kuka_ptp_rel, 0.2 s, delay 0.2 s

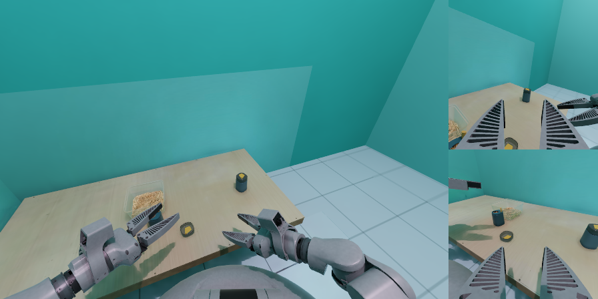R joints -78 -26 -9 -134 4 -33 31, 419 1 120, 58 68 -45, 77 -64 3, 76. L joints 98 16 -26 -127 -29 6 -45, 400 212 217, 80 -58 -13, -57 -81 13, 74. Base. Camera 35 27 684, 84 1 -54, 0 -100 -1

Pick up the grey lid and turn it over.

R: PTP_REL {A1 5.49, A2 -0.28, A3 -3.23, A4 4.38, A5 -0.20, A6 0.35, A7 2.19}
R: GRIP(77.0)
L: PTP_REL {A1 -2.84, A2 1.89, A3 0.60, A4 3.69, A5 0.13, A6 -1.92, A7 -2.85}
L: GRIP(74.2)
